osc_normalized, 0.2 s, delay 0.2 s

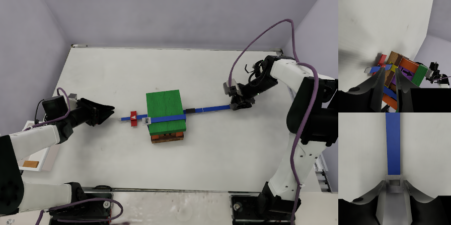R 395 -270 26, -9 57 -82, 99 16 0, 28. L 339 253 74, 70 -47 -54, 48 -24 84, 15. Camera 9 3 706, 45 1 -89, 2 -100 -1

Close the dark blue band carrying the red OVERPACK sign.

[0.000, 0.000, 0.000, 0.000, 0.000, 0.000, 0.51, -0.011, -0.066, 0.023, -0.012, 0.398, 0.112, 0.19]
